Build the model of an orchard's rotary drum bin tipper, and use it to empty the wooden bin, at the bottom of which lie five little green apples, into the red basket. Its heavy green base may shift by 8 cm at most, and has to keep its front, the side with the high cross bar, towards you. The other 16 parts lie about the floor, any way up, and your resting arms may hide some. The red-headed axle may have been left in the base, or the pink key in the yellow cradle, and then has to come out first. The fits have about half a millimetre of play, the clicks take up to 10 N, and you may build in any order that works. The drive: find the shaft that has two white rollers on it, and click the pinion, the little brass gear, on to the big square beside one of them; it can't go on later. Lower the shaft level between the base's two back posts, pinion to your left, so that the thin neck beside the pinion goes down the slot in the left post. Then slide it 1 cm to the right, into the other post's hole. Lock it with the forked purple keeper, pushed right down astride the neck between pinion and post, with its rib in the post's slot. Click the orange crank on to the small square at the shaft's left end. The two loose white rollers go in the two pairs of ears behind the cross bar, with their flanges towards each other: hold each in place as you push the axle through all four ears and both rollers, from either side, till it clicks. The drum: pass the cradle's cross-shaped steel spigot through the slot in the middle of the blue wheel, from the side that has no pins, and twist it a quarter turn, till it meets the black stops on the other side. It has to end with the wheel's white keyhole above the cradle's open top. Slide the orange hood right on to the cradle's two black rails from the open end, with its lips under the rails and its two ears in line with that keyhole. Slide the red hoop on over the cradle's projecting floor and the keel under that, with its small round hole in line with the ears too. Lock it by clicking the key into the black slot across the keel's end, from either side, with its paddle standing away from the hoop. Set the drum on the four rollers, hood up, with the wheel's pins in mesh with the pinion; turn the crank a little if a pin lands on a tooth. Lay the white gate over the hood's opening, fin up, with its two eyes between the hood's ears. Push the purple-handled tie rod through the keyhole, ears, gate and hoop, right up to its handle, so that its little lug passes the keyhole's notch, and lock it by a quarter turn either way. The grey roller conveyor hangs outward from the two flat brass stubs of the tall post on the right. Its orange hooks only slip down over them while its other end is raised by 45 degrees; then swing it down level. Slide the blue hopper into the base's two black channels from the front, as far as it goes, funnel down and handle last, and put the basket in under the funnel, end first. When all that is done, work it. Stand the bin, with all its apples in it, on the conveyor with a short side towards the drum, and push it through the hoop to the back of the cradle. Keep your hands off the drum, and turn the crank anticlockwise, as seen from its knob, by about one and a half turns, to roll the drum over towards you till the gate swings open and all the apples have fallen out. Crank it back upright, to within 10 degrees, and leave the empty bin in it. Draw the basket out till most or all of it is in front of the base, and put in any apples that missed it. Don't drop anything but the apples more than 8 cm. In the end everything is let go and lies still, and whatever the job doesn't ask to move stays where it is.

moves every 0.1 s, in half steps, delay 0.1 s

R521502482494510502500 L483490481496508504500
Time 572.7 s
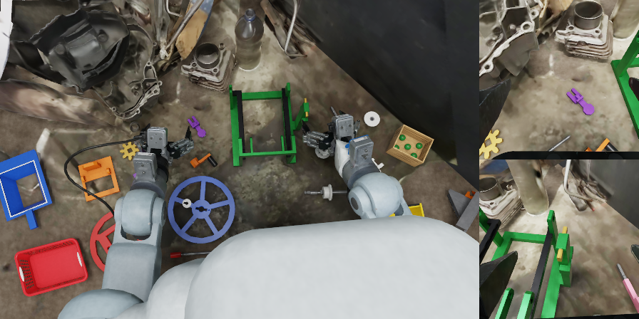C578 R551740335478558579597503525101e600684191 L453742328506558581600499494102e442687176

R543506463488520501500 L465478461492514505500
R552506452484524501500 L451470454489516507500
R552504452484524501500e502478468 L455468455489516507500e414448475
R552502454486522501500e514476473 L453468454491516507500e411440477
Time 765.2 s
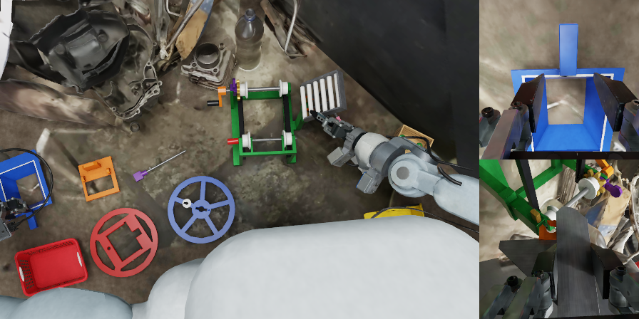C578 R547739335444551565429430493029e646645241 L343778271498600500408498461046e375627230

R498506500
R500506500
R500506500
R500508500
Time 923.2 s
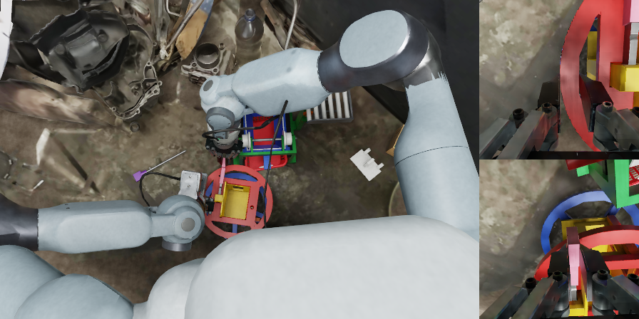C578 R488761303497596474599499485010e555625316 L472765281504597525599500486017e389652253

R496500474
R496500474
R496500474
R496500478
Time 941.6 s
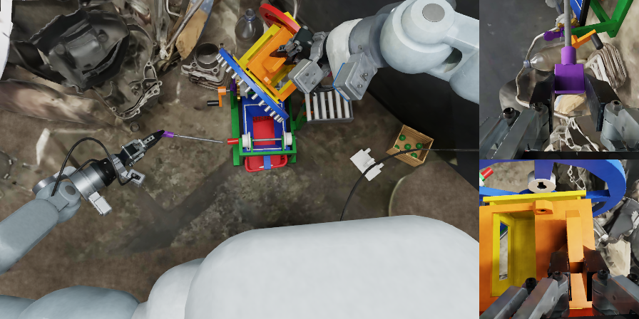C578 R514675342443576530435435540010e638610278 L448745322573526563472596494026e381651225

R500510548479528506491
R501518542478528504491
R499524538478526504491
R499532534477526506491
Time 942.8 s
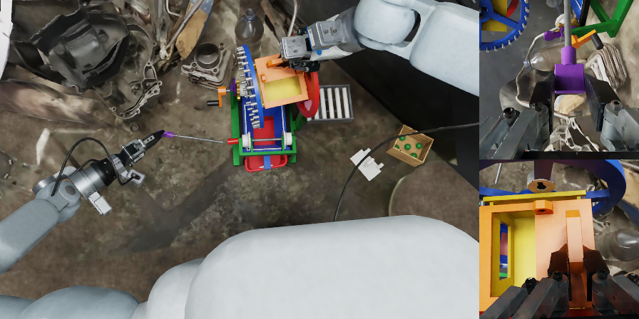C578 R520707352451586515480472594010e628619289 L448745322573525563472596494026e381651225

R488520497494508504491
R486520497492510505491
R489526491492510503491
R488510497496506502491
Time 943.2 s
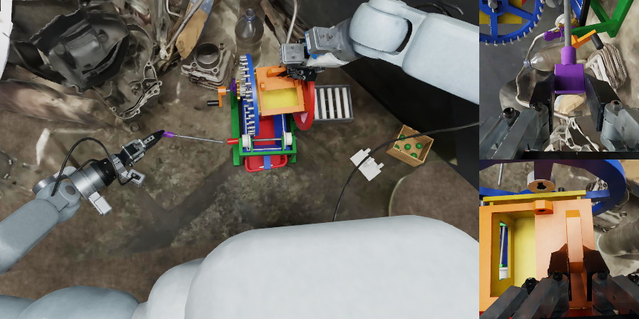C578 R521716350451586512488480597010e627623290 L448745322573525563472596494026e381651225

R486504499498504504491e493494508
R484504499498504504491e493494508
R486502499498502502491
R486498503500502504491
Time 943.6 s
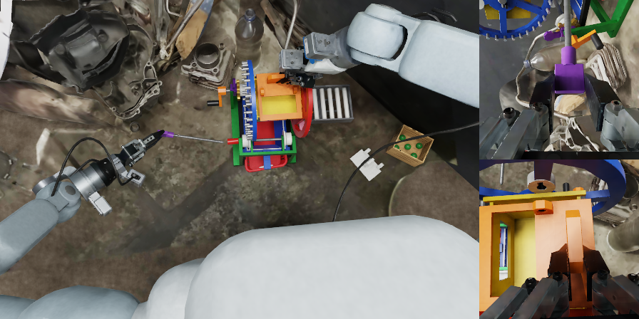C578 R521720348451587511493484598010e627624290 L448745322573525563472596494026e381651225

R486498501500502504491
R486498499498502504491
R486498501
R486496501500502502491
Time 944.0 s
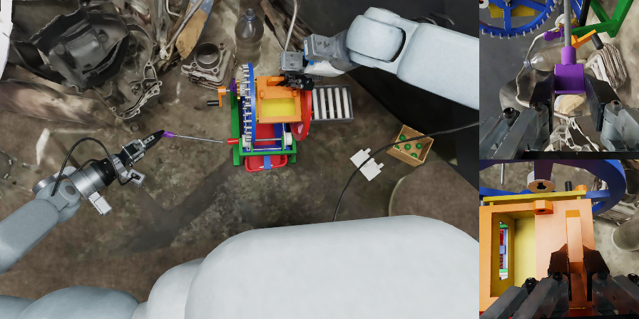C578 R521723347451587509495486599010e627625290 L448745322573525563472596494026e381651225

R484490503e493490508
R482486503e493488508
R482482505
R483480507
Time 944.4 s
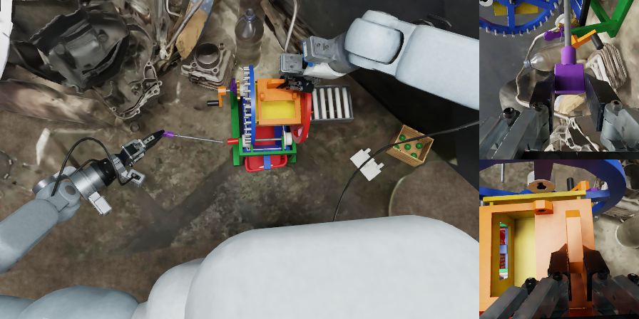C578 R521724347452587509497488599010e626625291 L448745322573525563472596494026e381651225

R481482507
R481482507
R482482505
R484482505
R484482505
R477480508
R471480510504496502491
R471480510506496502491
R473480512506496502491
R473482514504496502491
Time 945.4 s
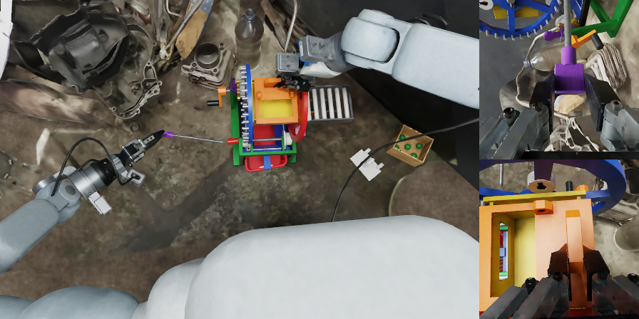C578 R520724347452587509495487599010e625625292 L448745322573525563472596494026e381651225

R473480512504496502491
R479486512504498504491
R481492513e489488511
R481492509e489486511
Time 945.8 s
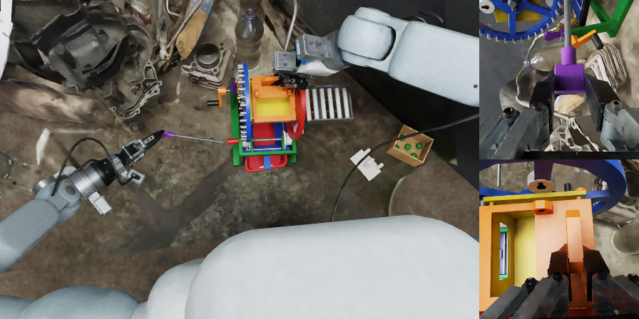C578 R518724348451587509494486599010e624625293 L448745322573525563472596494026e381651225

R483490507
R483488511
R481488509
R481490507
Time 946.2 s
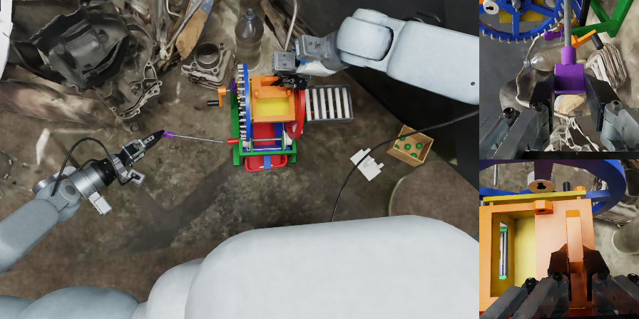C578 R518726349451587510495486599010e622624295 L448745322573525563472596494026e381651225

R482492505
R481492507
R481490507
R481490507e491490509
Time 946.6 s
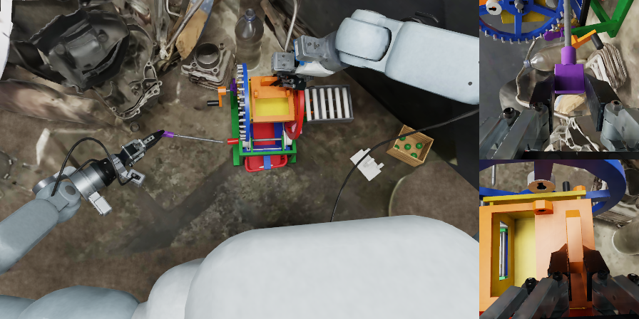C578 R518727349451587509495486599010e622624295 L448745322573525563472596494026e381651225

R481492507e489488511
R481490509
R483488511
R481486511
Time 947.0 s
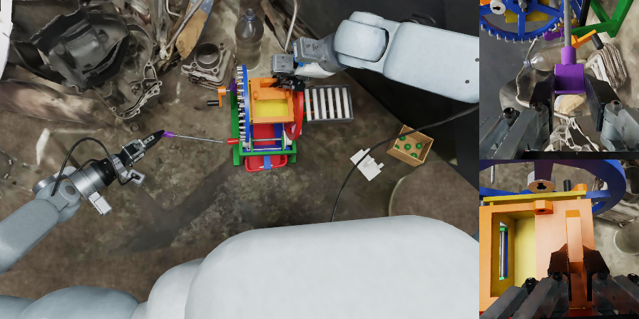C578 R518729350451587509495487599010e621623296 L448745322573525563472596494026e381651225

R479488508
R479490506
R482488505
R482484505
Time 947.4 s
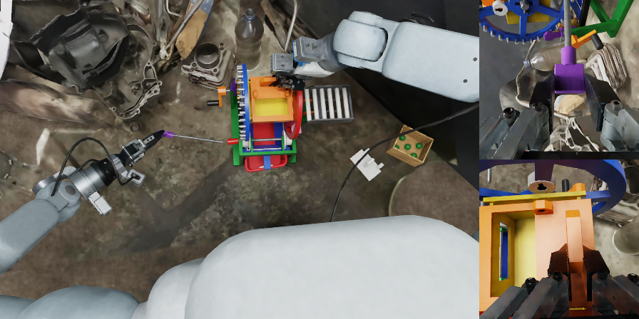C578 R517730350451587509495486599010e620624296 L448745322573525563472596494026e381651225

R482484505
R482484505
R482484505
R482484505
R482484505
R484484505
R488488503
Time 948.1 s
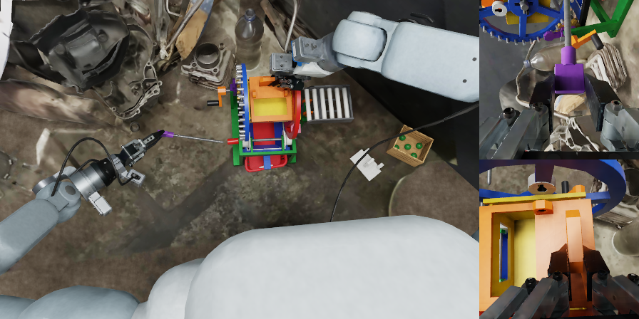C578 R516729350451587510495486599010e620624297 L448745322573525563472596494026e381651225

R492492503
R494496502
hold
hold
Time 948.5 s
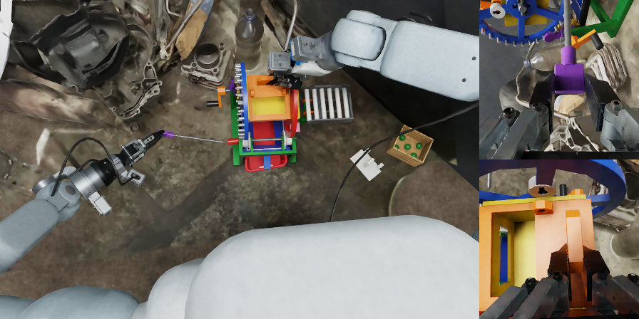C578 R515728351450586510494485599010e620623297 L448745322573525563472596494026e381651225

hold
R498490502
R498484500
R502484496502500500491
R507490490504500498491
R509496491
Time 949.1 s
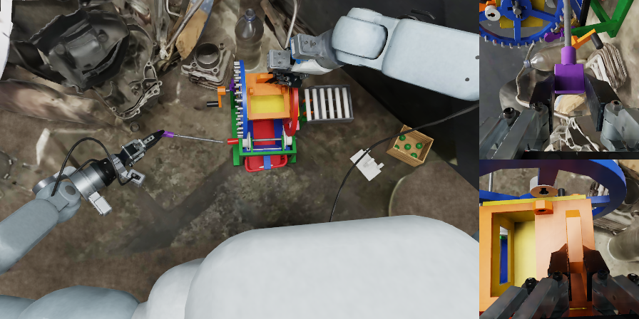C578 R515726351450586511494484599010e620623296 L448745322573525563472596494026e381651225

R511498489
R513500487502502498491
R515502489
R511504491
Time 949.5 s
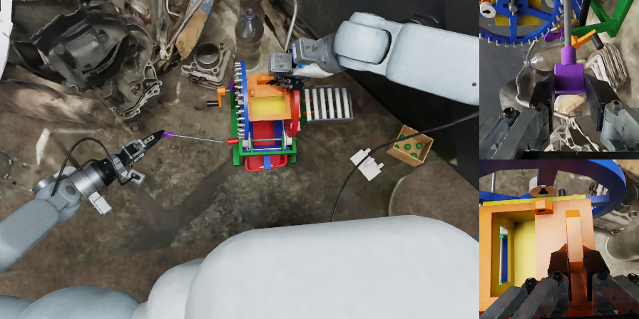C578 R515724349450585513494482598010e622622295 L448745322573525563472596494026e381651225

R508506495e500490500
R510506499e500490502
R508506499
R506504498
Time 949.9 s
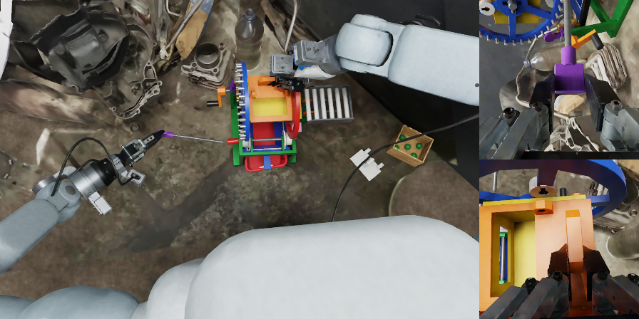C578 R516724348450586513494481598010e623621295 L448745322573525563472596494026e381651225

R506506498
R506506498
R506506498
R506506498
R506506498
R506504498
R504502500
R504502500
R504502500
R506502498504500498491
R508500495506502496491
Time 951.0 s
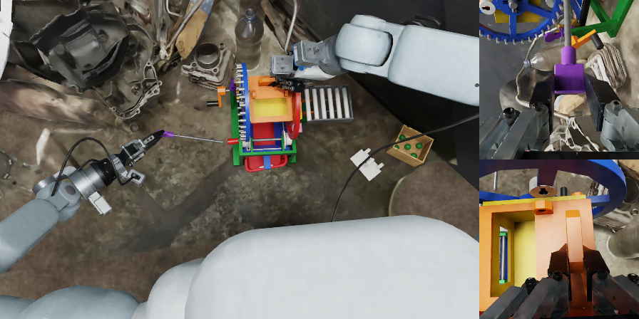C578 R516724348450586514494481598010e623620295 L448745322573525563472596494026e381651225

R506506494
R498510496
R498512502
R500512500
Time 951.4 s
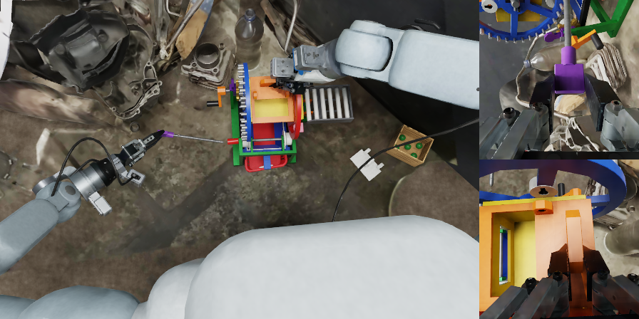C578 R517725348452586516495479598010e623621294 L448745322573525563472596494026e381651225

R500510500
R500510502e494492506
R500508502e493492508
R502506502
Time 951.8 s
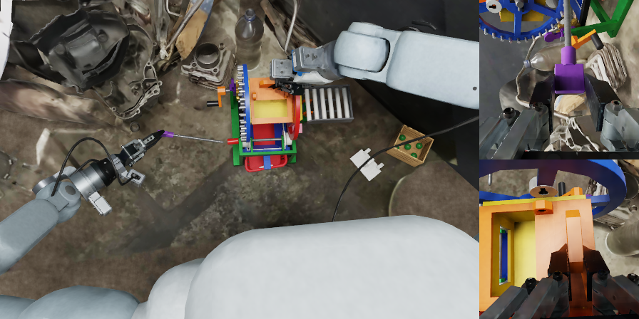C578 R517727348451586516495479598010e623621295 L448745322573525563472596494026e381651225

R502506504
R500508504
R500510502
R500510500
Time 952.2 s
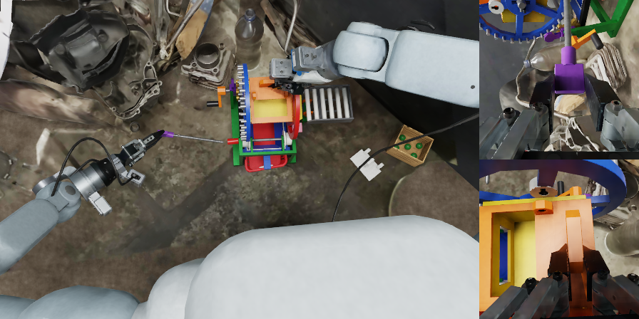C578 R517728349452586516495479598010e622620296 L448745322573525563472596494026e381651225

R500510500
R500510502
R502512502
R502510500
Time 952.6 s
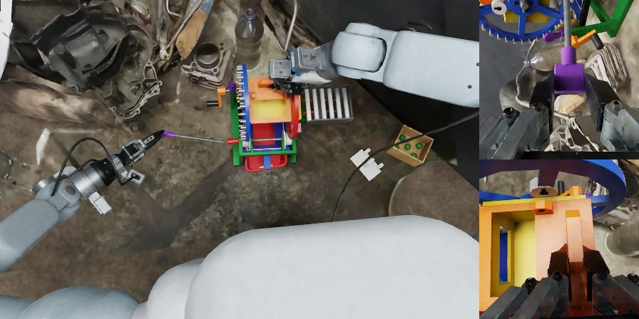C578 R516729349451586516495479598010e621621296 L448745322573525563472596494026e381651225

R502508500
R502506500
R504506500
R504504500
R504504500e498494504
R504506500
R504506500
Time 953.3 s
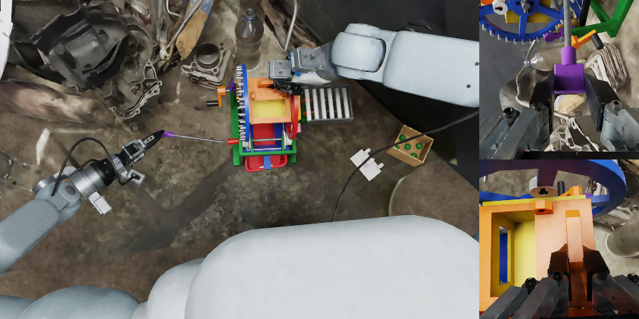C578 R516730349451586516495479598010e621621296 L448745322573525563472596494026e381651225

R504504500
R504504500
R504504500
R504504500
R504504500
R504504500
R504504500
R502504500
R502504500
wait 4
R502504502496500500491
R502506502492500499491
R502506504490500499491
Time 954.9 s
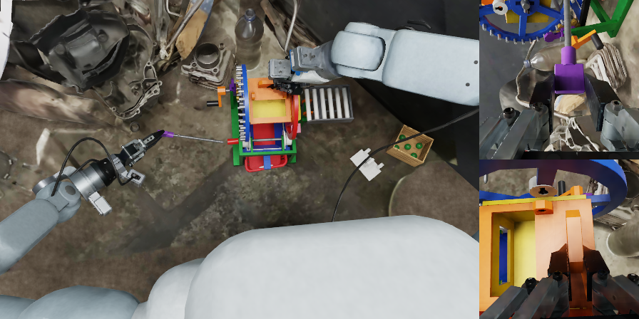C578 R516730349451586514494481598010e620620297 L448745322573525563472596494026e381651225

R504506504490500499491
R504508502492500499491
R504508502492500499491
R504508502490502499491
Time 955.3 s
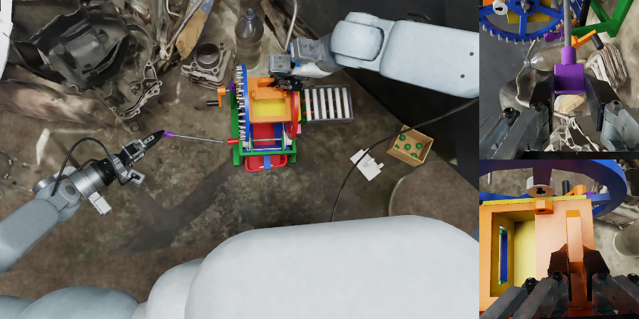C578 R516730350451587509494487599010e618620299 L448745322573525563472596494026e381651225

R504510502490502499491
R504510502490500499491
R504510502490500499491
R504510502490502499491
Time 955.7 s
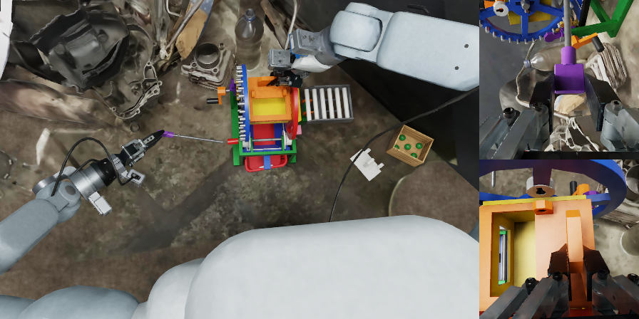C578 R516731351451587504494493600010e616621300 L448745322573525563472596494026e381651225

R504510502490502499491
R504510500494500498491
R504508498
R504508498
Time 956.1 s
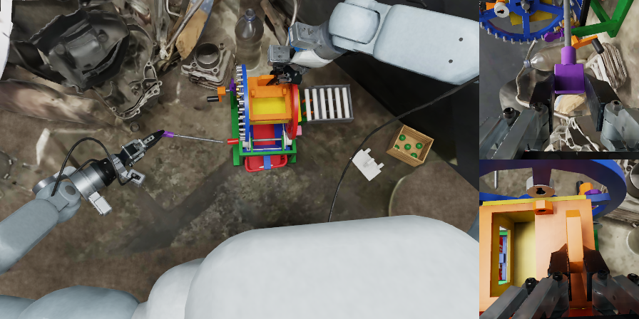C578 R516731351451587499494498600010e613621302 L448745322573525563472596494026e381651225

R504508498
R504506498
R504506498
R504508498
R504508498
R506506498
R506506498
R506506498500500498514
R506506498500500498507
R506506498
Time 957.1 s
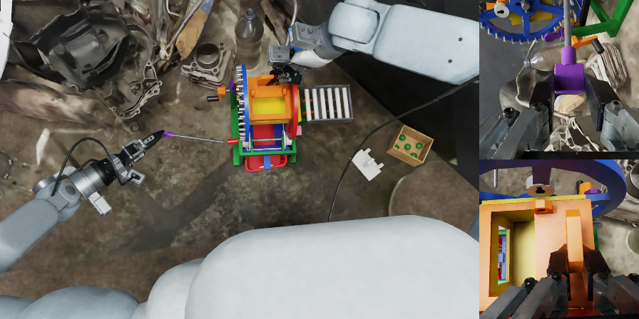C578 R516731352452587499494498600014e613621302 L448745322573525563472596494026e381651225

R505506492
R505506492
R505506492
R504506494
R504506494
R517482493
R531458494
R533428492
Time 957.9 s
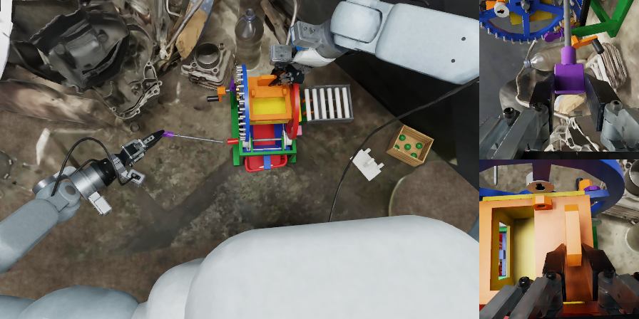C578 R519729352452588499495498600016e615619301 L448745322573525563472596494026e381651225

R527414486502496500500
R521432461505486492500
R516458441507480486500
R516474427505478484500
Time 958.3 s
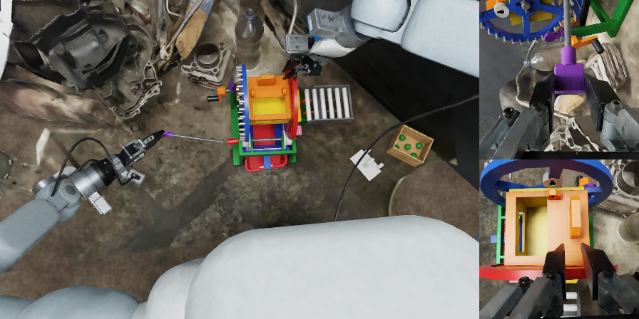C578 R525716348456590500489495599016e622611296 L448745322573525563472596494026e381651225

R524480428505480486500
R529484432505482488517
R535488430505482486517e522462474
R539490433505484486512e522462472
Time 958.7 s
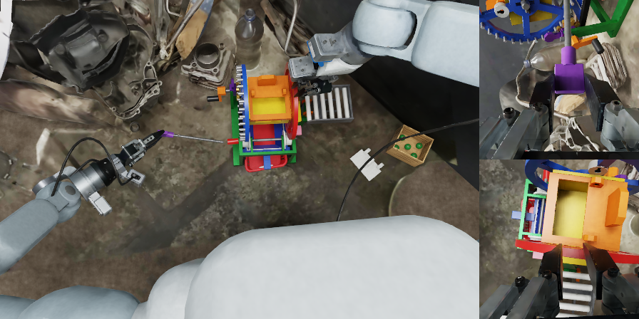C578 R531713336466594499476492597025e626605291 L448745322573525563472596494026e381651225

R541490437507484488500
R547496439505486488500
R545500439505488488500
R547502441505490490500
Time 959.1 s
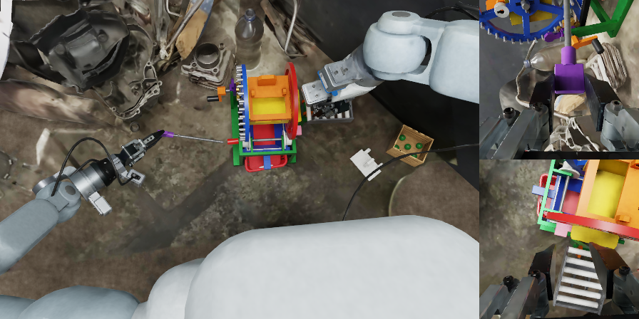C578 R541712325475597502465490593033e631599285 L448745322573525563472596494026e381651225

R549504441505490490500
R550508446505490488500e523482462
R550512448505490488500e521482463
R554516452505490488500
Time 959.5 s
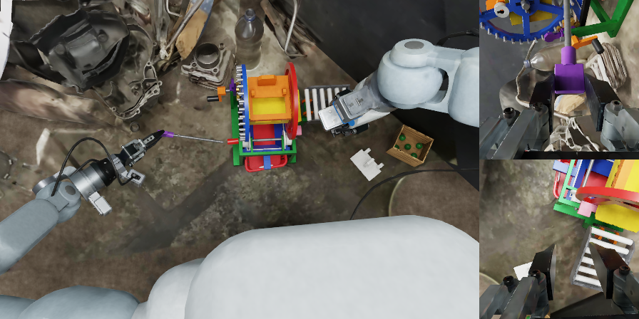C578 R552713316483598505458488590033e637598277 L448745322573525563472596494026e381651225

R554518452505492490500
R552522454505494490500
R552526454505494488500
R549532458503494488500
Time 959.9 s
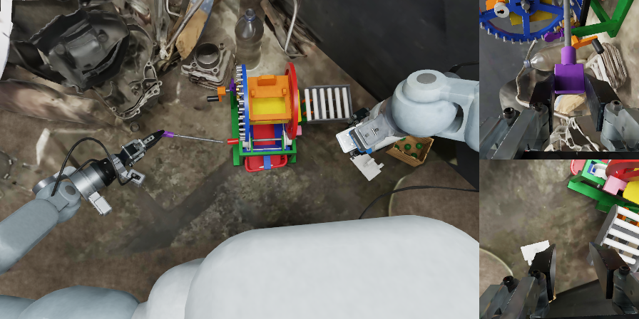C578 R562717310490599510452487587033e641598269 L448745322573525563472596494026e381651225

R549534460503496488500
R551538468505496488500
R546542469505496488500
R546548471503498486500e495504510
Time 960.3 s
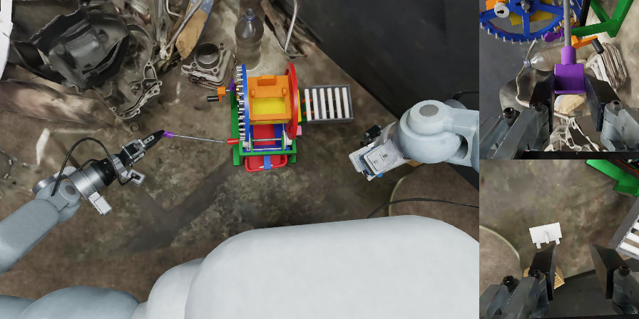C578 R575725304500599516447487584033e644600264 L448745322573525563472596494026e381651225

R544552471503498486500e492506521
R544556479503498486500
R544560481503498486500
R539562489503498486500
